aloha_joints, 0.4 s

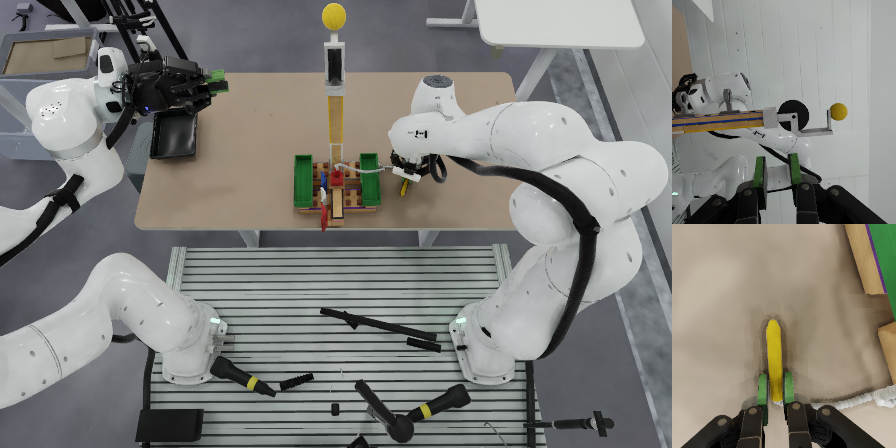R joints 58 3 -35 -137 11 131 -144, 422 -211 15, -16 5 -98, 34 94 0, 12. L joints -40 -53 35 -148 -69 121 13, 382 231 453, 19 -98 2, -1 1 100, 20. Camera -192 -1 1043, 41 1 -91, 0 -100 -1
[-0.693, -0.917, 0.617, -2.583, -1.196, 2.113, 0.223, 0.24, 1.018, 0.053, -0.619, -2.384, 0.193, 2.291, -2.515, 0.14]

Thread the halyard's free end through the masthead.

[-0.725, -0.912, 0.528, -2.565, -1.262, 2.183, 0.195, 0.24, 1.003, -0.064, -0.619, -2.372, 0.132, 2.197, -2.420, 0.00]
